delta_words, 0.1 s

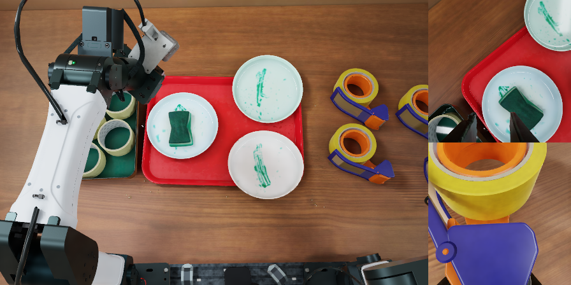R 519 816 121, 31 71 63, 92 -5 -39, 39. L -128 644 372, 33 82 47, 75 8 -66, 25. Camera 890, -1 94 33, 100 2 0

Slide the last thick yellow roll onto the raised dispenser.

R left 16 down 25 away 1 tipaway 1 ccw 2 tipleft 4 close 39 L right 0 tipaway 0 open 1
